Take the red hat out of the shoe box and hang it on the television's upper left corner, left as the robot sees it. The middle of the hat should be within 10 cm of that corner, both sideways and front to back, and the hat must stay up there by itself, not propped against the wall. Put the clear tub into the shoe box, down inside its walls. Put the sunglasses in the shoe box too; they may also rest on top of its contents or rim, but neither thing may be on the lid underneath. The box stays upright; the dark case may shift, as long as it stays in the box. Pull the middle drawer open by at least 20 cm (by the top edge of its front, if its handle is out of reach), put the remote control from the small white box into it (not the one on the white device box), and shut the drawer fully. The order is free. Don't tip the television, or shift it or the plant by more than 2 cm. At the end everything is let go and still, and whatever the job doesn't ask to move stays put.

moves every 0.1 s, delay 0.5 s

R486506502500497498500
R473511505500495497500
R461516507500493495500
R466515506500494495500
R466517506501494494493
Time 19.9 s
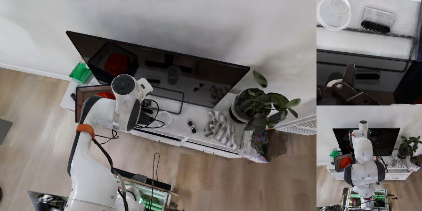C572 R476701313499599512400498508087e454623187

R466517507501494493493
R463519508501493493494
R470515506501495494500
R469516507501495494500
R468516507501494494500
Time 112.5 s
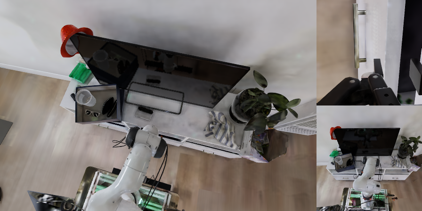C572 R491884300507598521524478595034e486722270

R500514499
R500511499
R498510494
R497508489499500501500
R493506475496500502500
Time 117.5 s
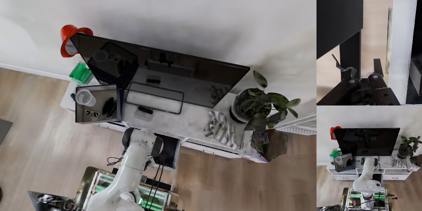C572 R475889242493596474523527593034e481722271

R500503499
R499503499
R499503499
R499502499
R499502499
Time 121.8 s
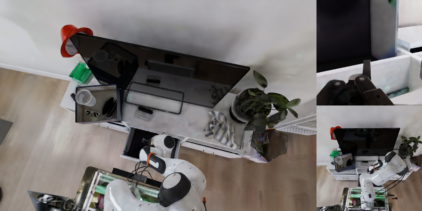C572 R482812279459591508412458521055e525662211

R501487535516479505505
R501490537516479505500
R501492538517479505500
R502495540518479504500
R502498541518480504500
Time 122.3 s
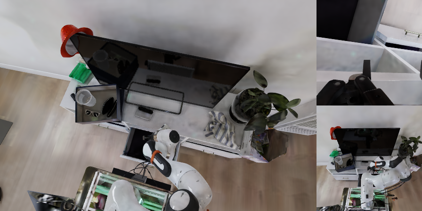C572 R483803288453588510412454486056e528665200

R502502542519481504500
R502506543519481503500
R502509545520481502500e510547515
R502512547520481502500
R501513548519481501500
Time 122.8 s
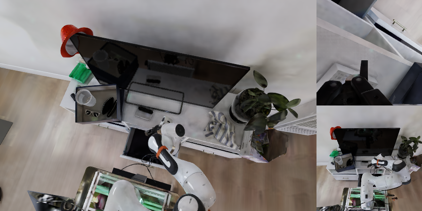C572 R485799300446583514422457454060e533676196

R501513548519481501500
R501513546518482501500
R500513541516484501500
R500512535514486501500e498527528
R498510525509490501500e497513525
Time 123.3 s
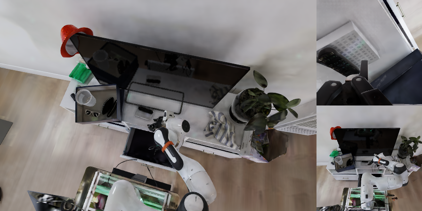C572 R488799314440577521437471428060e537691197

R497509520506492500500
R497508516505492499500
R497508514504493499500
R497507514504493500500e497497523
R496507514503494500500e496496524
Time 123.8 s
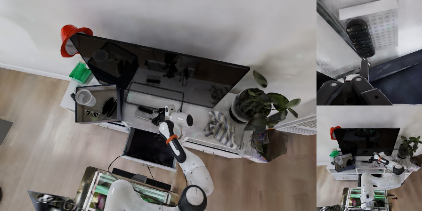C572 R490802328434570526453488412060e538705202

R496507513503494499500
R497509511502494498500
R496509508501495498500
R496509505500496499500e497492519
R495508503499497499500e497492517
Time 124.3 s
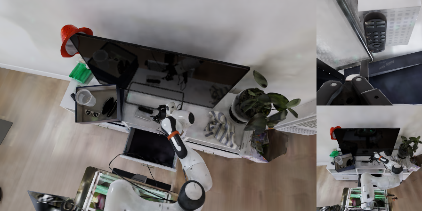C572 R491803333431567527460496408060e537708207

R495508501498498499500
R496509500497498498500
R496508499497498498500
R497507499497498498500
R499505499497499497500
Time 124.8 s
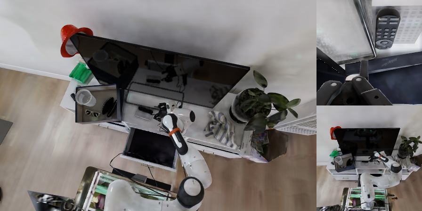C572 R491803336430565528464501407060e537709210

R501502498498499497500
R502500498
R502499498
R501500498
R499500498
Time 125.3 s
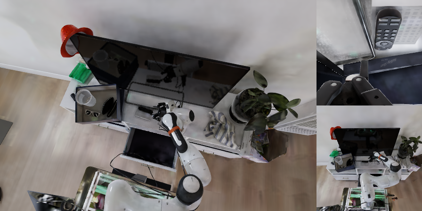C572 R490805337429565526465500406060e536708212

R497500499
R496500499
R496499500
R497499501
R499499501
